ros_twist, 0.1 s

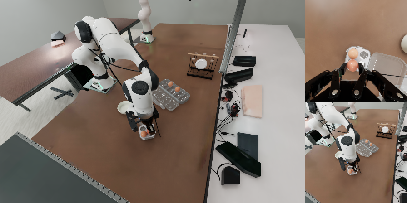R 632 -304 68, -3 -1 -100, -76 65 2, 41. Camera 867 -589 752, -35 56 -76, 90 42 -11

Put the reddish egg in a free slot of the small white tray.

twist: {linear: {x: -0.003, y: -0.003, z: -0.002}, angular: {x: 0.00, y: 0.00, z: 0.00}}
gripper: {position: 0.005}
